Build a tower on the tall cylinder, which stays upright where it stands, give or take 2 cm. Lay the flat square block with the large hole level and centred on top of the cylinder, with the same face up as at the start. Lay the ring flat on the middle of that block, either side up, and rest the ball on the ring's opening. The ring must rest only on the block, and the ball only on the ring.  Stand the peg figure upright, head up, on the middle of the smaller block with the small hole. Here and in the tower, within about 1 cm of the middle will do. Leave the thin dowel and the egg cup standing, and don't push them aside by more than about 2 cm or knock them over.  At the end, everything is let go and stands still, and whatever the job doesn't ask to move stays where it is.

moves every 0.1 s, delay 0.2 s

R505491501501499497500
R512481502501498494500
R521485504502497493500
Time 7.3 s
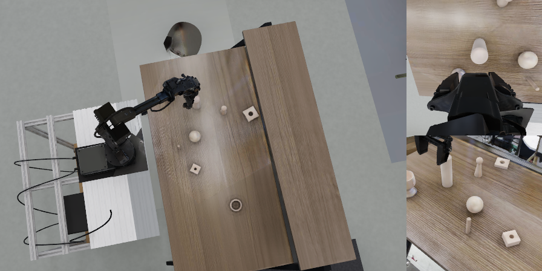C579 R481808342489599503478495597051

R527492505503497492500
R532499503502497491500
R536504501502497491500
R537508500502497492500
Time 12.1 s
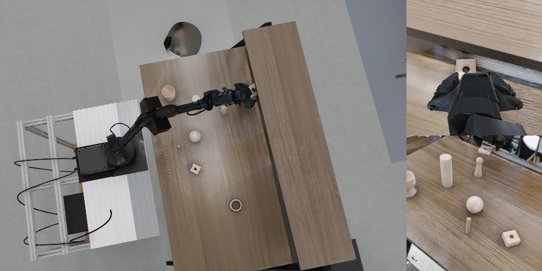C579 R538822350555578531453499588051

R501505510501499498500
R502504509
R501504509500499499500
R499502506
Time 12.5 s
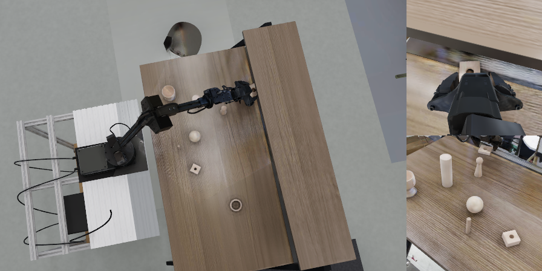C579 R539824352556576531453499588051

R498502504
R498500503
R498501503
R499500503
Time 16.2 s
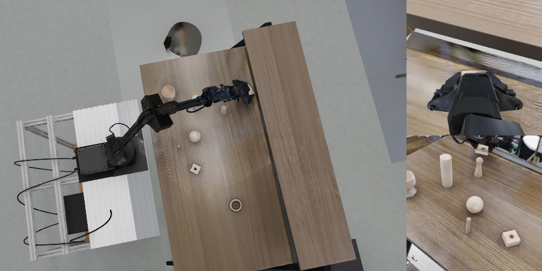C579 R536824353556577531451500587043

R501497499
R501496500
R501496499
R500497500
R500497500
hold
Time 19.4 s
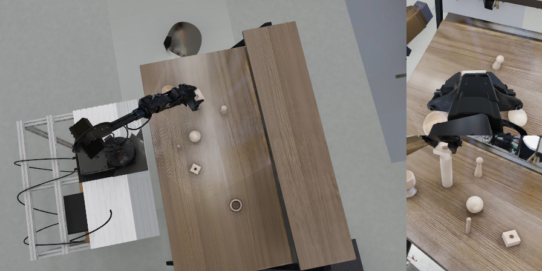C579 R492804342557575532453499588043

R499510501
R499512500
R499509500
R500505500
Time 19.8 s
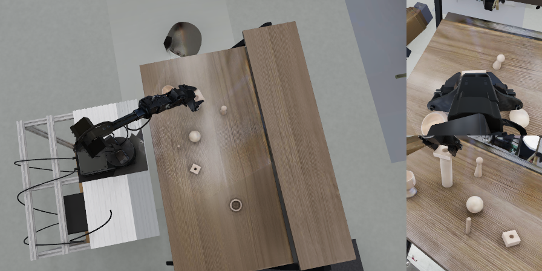C579 R491806342558575533453498588043

R500504500
R500504501
R500503501
R500503500
R499502500
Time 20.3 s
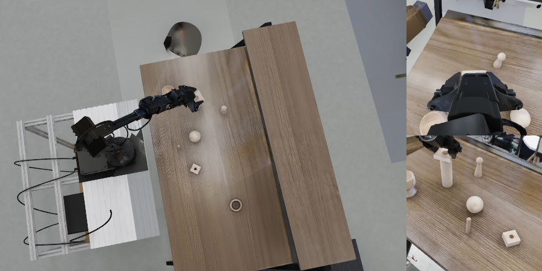C579 R491807342558575532452499588043

hold
hold
R500501500499500500514
R500501500499500500510
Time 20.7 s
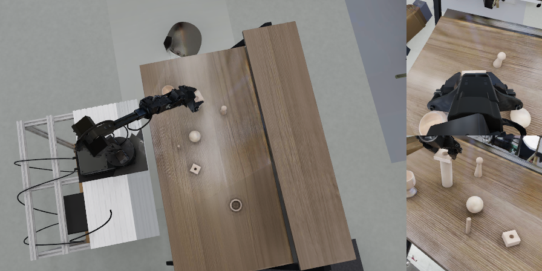C579 R491808342557575532453499588043

R500501501500500500508
hold
hold
hold
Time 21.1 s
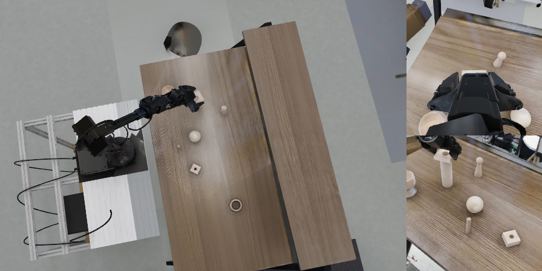C579 R491808342557576532453499588051

R500488500
R500477500
R506479498497500505500
R512483497496500509500
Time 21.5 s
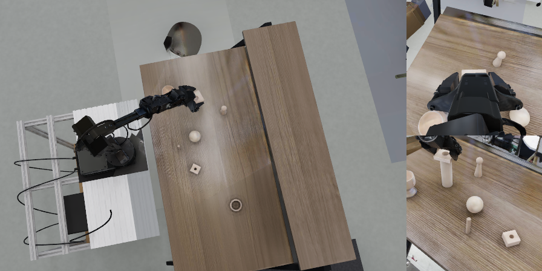C579 R491807342557577530453500588051

R520493494494502513500
R526502489492503516500
R528508488491503517500
R528511487491504518500
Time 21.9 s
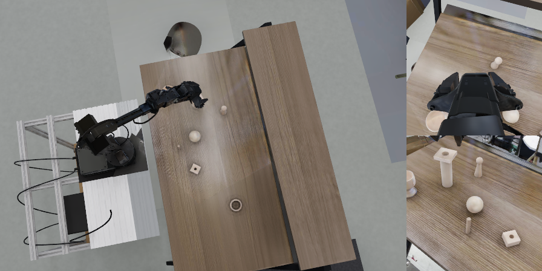C579 R495801342545585526450500587051

R527513488491504517500
R526514488492503517500
R522516489492502516500
R519516490494502514500
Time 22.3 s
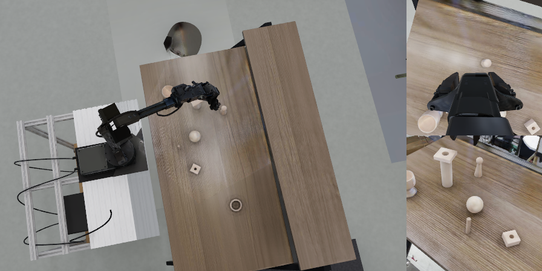C579 R507804339522597512453500588051

R514515492495502512500
R510514494496502508500
R506513495497501506500
R503510496498501505500
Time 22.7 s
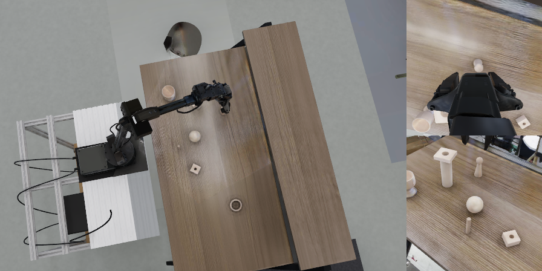C579 R513809337508600504455500589051

R503508496499501504500
R503507495499501503500
R503506495499500503500
R503506495498500504500
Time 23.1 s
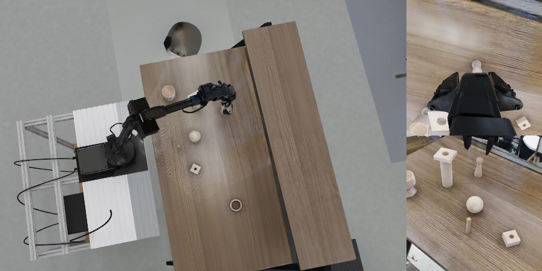C579 R514813337503600502455500590051

R502505496499501503500
R501502497
R500500497
R500499497
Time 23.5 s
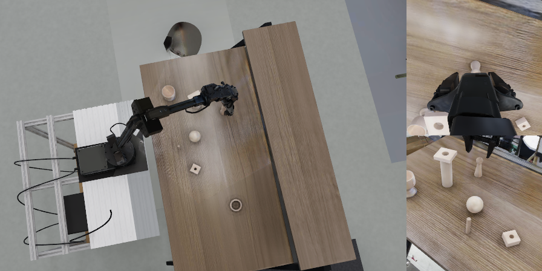C579 R514815336500600501455499589051

R500499497
R500499497
R500499498
R500500498
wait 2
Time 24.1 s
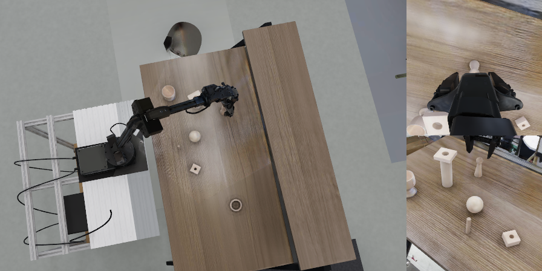C579 R514815336500600501456499590051

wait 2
R500509502
R499516503500499500500
R499517504
R498517504
R499515503
R500512502
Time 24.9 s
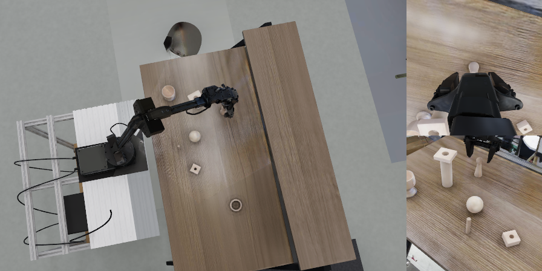C579 R514819335500600500456500590051

R499511502
R499510503
R500508502
R499508502
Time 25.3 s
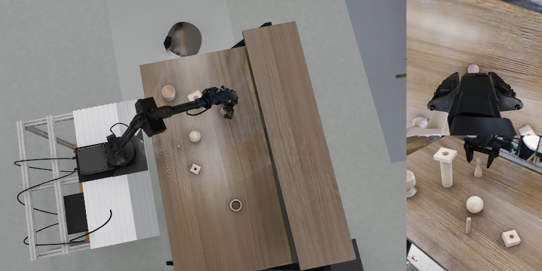C579 R514823335500600500456500590051

R499508503
R499507502
R500504502
R500503503
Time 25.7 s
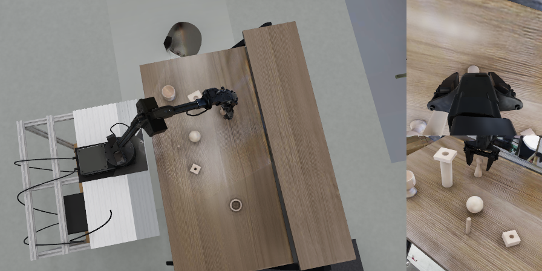C579 R514825335500600500456500590051

R499502503
R500502502
R500502503
R500501502
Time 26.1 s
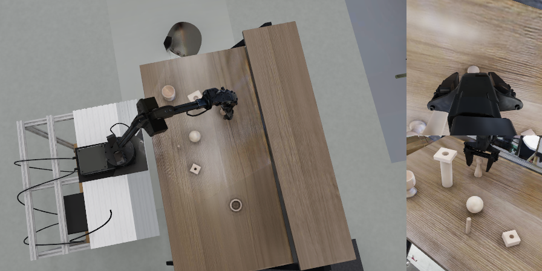C579 R514825335500600500456500590051

R499500502
hold
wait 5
R500501500500499500460
R500500500500500500460
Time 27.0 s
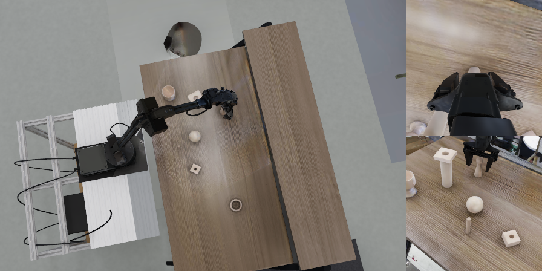C579 R514826336500600500456500590051

R500500500500500500463
R500500499500500500481
R500500500500500500482
R500500500500500501482
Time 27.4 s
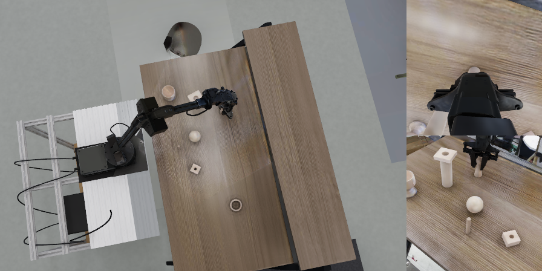C579 R514826336500600501455500590019

R500486500
R500474500
R499474497
R499479495
R498485493500501498490
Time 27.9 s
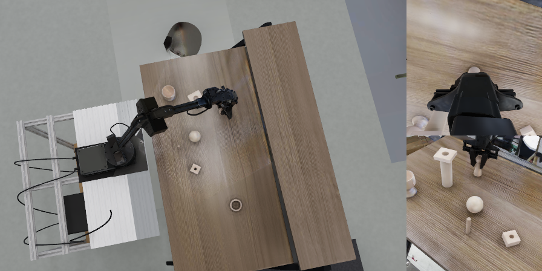C579 R514822336498600500455499589019

R498489492
R498492492
R498492491
R499493490
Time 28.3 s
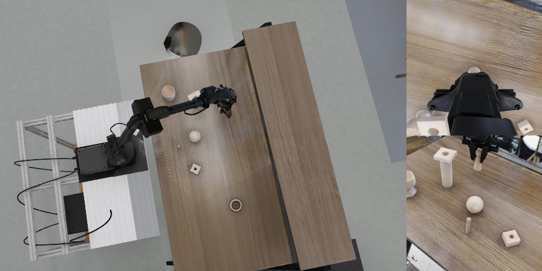C579 R513818335499600501455499589019

R501494493
R502495495
R501495496
R501495496
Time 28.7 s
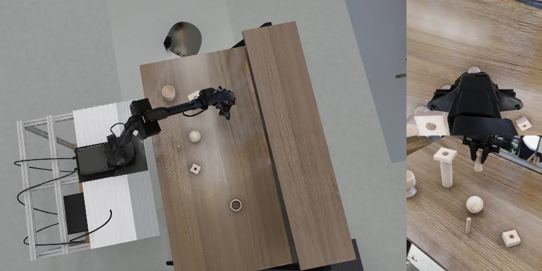C579 R512818334499600501455499589019

R502495496
R501497497
R500498499
hold
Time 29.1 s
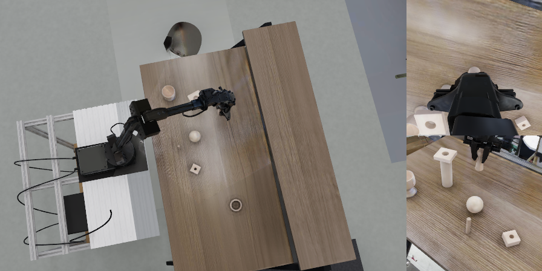C579 R512817333500600501456499590019

hold
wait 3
R494497487500501500490
R488495474500502500490
R487494467501503499490
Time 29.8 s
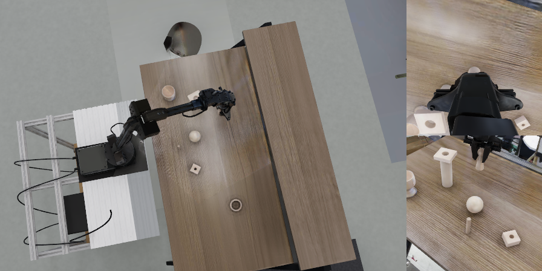C579 R511817332499600501455499589019

R489494465501504498490
R488495465501504499490
R488496466501503499490
R489496465500504498490
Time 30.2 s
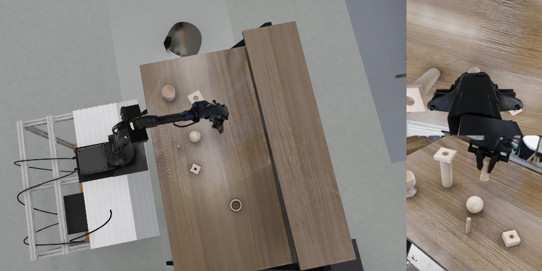C579 R504815318497600500457498590019

R488496465500504498490
R487496465500504498490
R488496465500504498490
R488497465500504498490
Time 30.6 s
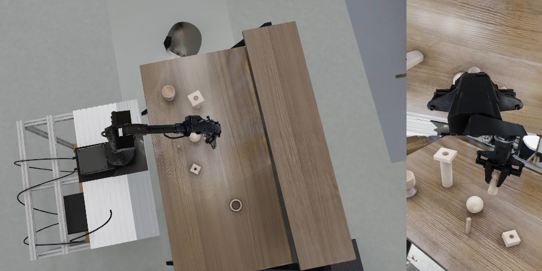C579 R498814306497600501459498591019

R487498464500504498490
R487500464500505498490
R489501467500505498490
R493501476500504499490
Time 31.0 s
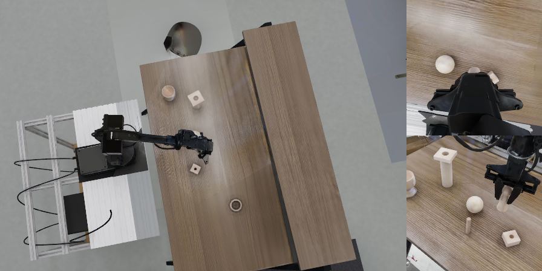C579 R493813293498600501461498592019

R495507483500503499490
R496511487
R496511488
R498509491
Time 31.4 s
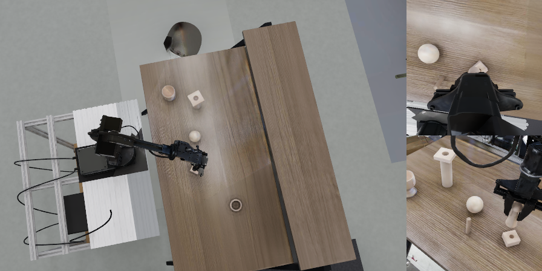C579 R490815285499600501463499593019

R499509496
R500510498
R501511500
R501511500
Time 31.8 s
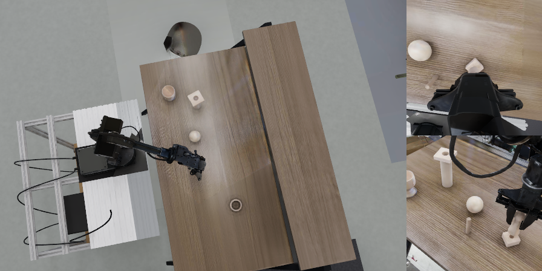C579 R489817283501600500463500593019

R500509500
R500509500
R501510500
R501507501
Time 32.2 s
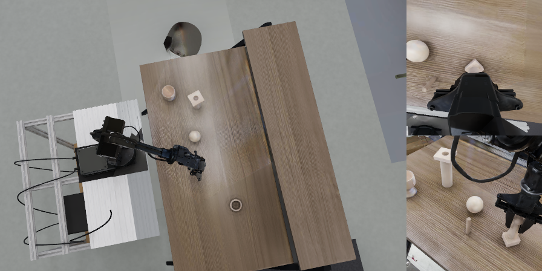C579 R489820283501600500463500593019

R500505501
R501504501
R501503500
R501503500
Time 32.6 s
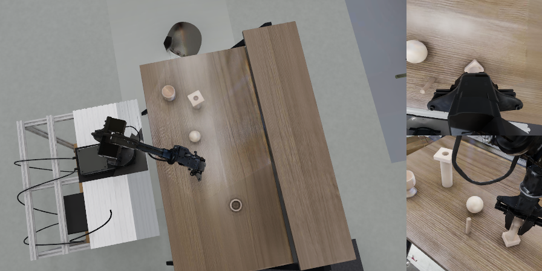C579 R489821283500600500463500593019

R501503501
R501503501
hold
hold
hold
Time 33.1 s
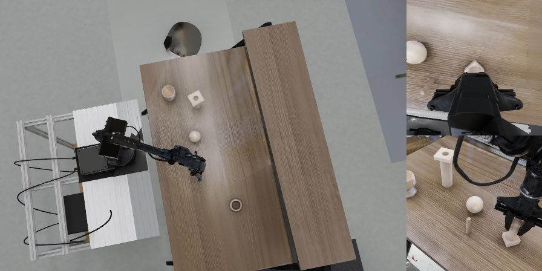C579 R489822283500600500463500593019

hold
R500500500500500500533
R500499500500500500533
R500499500500500500526
R500499500500500500507
hold
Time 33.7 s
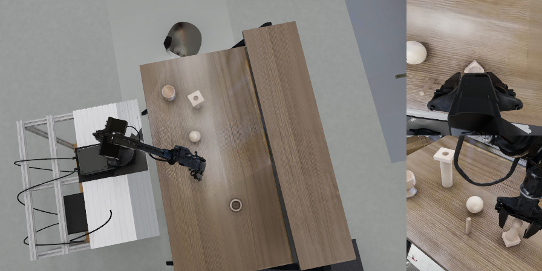C579 R490822283500600500464500593050

hold
R500487500
R500475500
R501471500
R501471499
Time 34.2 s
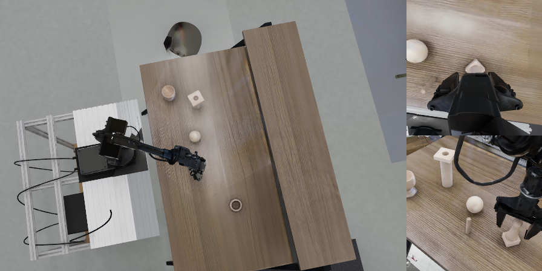C579 R489819283497600501463498593050

R505479495
R511485490499501498500
R517494483499502499500
R521501478500502501500
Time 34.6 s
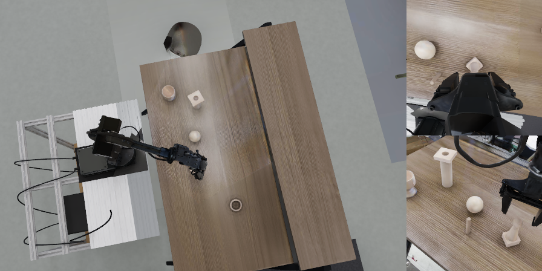C579 R492810282501600501464499593050

R522508476500503503500
R522512474500503502500
R522513475501502502500
R522513475501503502500
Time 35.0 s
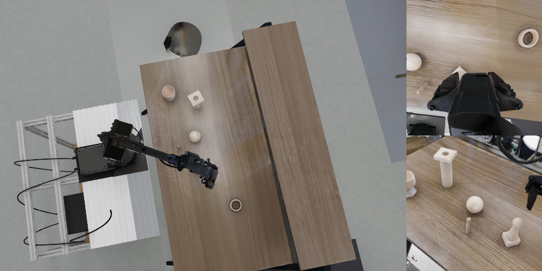C579 R502811274502600500466501594050

R522513476500503503500
R522514476501503503500
R521514476501502502500
R520515476501502502500
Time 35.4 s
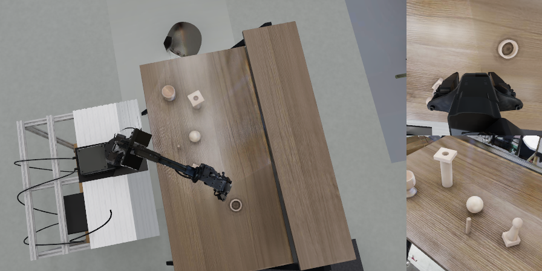C579 R511814266502600500468501595050

R511511485
R509511488
R511510488500501502500
R511511488
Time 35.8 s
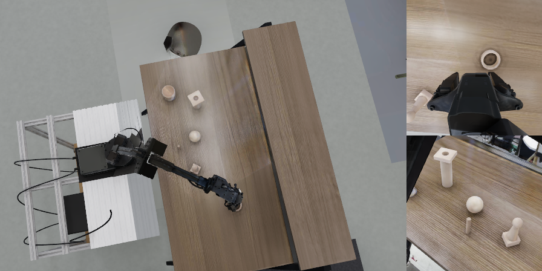C579 R518818259501600500470500595050

R506509491
R503510493501501502500
R503509494
R502508495
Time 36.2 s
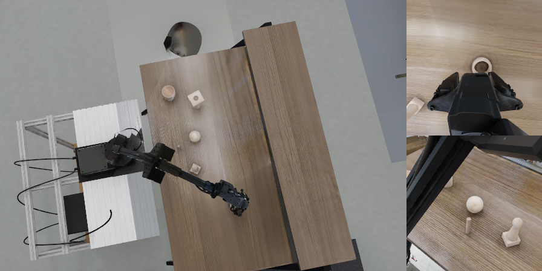C579 R523821255501600500471500596050

R501508496
R502507496
R502507496
R502507496
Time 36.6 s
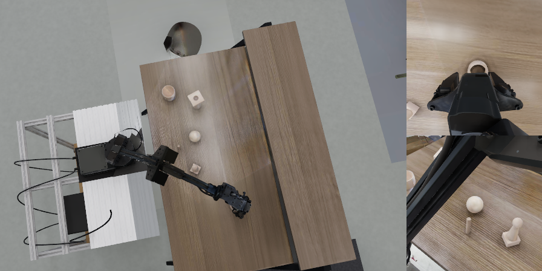C579 R524824253501600500471500596050

R500504497
R499502499
hold
hold
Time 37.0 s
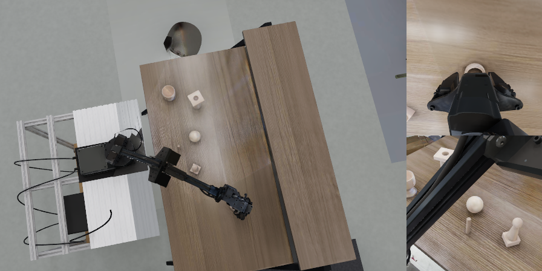C579 R525826252500600500471500596050

hold
hold
hold
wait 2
R500505500500501500500
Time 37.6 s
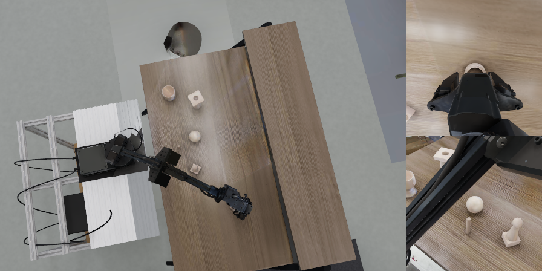C579 R525826252500600501471499596050

R500510499
R499511499
R500509500
R500510500
R500509499
R501507500
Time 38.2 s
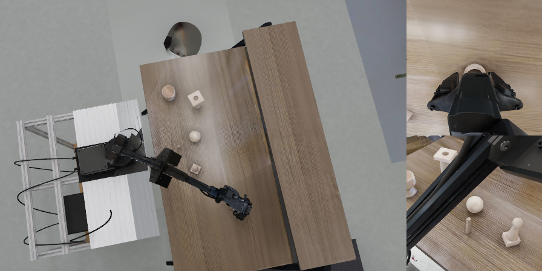C579 R525829252499600501472499596050

R500506500
R501507500
R500505500
R500503500
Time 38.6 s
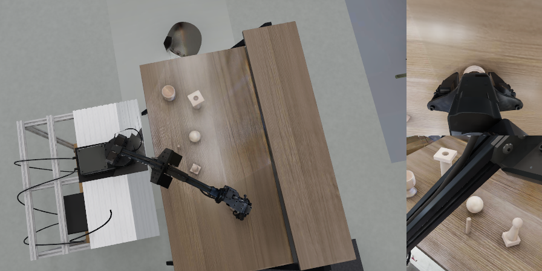C579 R525831252499600501472499596050

R501502500
hold
hold
hold
hold
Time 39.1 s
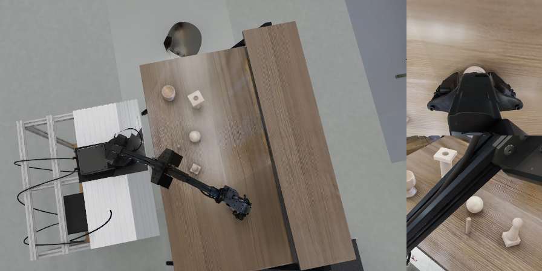C579 R525832252499600501472499596050

hold
hold
R500500500500501500460
R500500500499501500460
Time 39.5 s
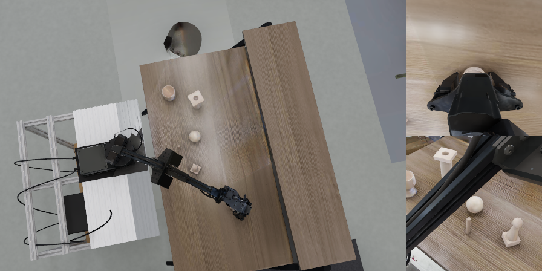C579 R525832252500600501472499596050

R500500500500500500461
R500500500500500500461
R499501500500500500461
R500486500
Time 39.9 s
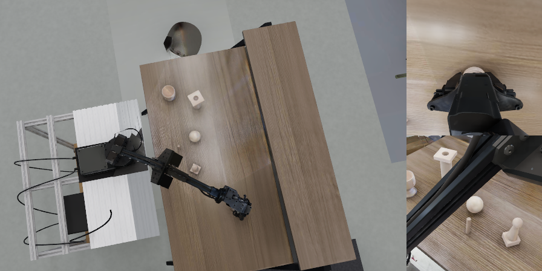C579 R525832252500600501472499596040

R500472500
R499474502
R500477503
R497481508
R495484512
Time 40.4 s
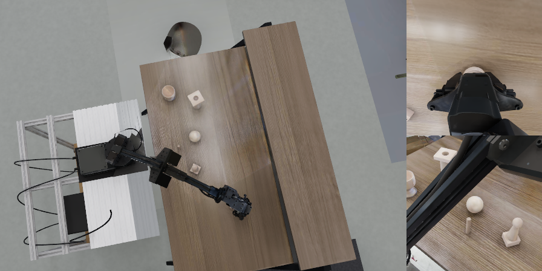C579 R524826252499600501472499596040

R497488509
R500492506
R501495504
R501495502
